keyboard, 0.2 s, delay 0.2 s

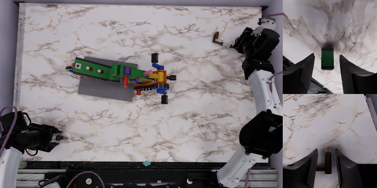R 457 824 309, 22 60 77, 96 0 -28, 35. L -353 828 -115, 2 100 -1, 22 0 98, 44. Camera 853, 1 100 8, 100 -1 0

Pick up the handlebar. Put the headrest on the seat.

R> x1 L> x1
